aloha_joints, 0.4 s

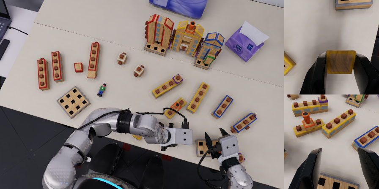R joints -5 -56 -8 -14 37 35 40, 320 -205 112, 68 54 -49, 64 -76 5, 49. L joints -70 11 -59 7 -82 70 24, 255 -99 53, 21 -46 -86, -93 -38 -2, 31. Camera 137 -22 857, 26 12 -96, 43 -90 0
[-1.217, 0.186, -1.023, 0.121, -1.433, 1.216, 0.419, 0.37, -0.081, -0.969, -0.144, -0.246, 0.640, 0.607, 0.694, 0.59]

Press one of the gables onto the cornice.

[-1.381, -0.069, -0.927, 0.679, -1.455, 1.111, 0.516, 0.00, -0.081, -0.969, -0.144, -0.246, 0.640, 0.607, 0.694, 0.59]
